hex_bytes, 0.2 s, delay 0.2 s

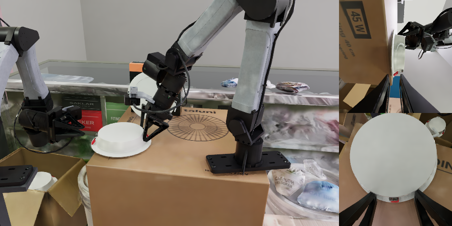R -70 351 721, -50 85 -15, -22 4 97, 65. L -267 360 750, 96 10 -26, 10 -100 -2, 20. Camera 375, 0 38 93, 100 0 0

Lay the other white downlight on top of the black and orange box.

79F7E464D8008067F5558800800800800800800CA1
